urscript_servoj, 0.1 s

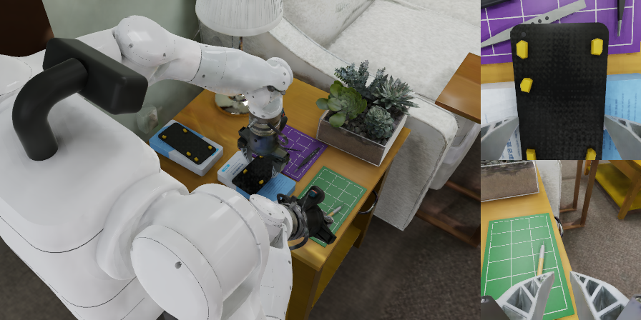R joints -97 -66 55 -109 46 23 -55, 432 -165 106, 75 -16 -64, -21 -98 0, 22. L joints 15 -84 29 -39 -155 48 41, 506 62 53, 0 0 -100, -4 -100 0, 75. Camera -199 -396 1089, 51 38 -77, 60 -80 0
servoj([-1.6916, -1.1474, 0.9541, -1.9098, 0.8025, 0.3974, -0.9594]) # right
rq_move(203) # right
servoj([0.2695, -1.4675, 0.5112, -0.6829, -2.7024, 0.8304, 0.7090]) # left
rq_move(75) # left

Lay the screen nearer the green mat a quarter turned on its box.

rq_move(199) # right
servoj([0.2882, -1.4820, 0.5129, -0.6495, -2.6915, 0.8314, 0.6938]) # left
rq_move(92) # left
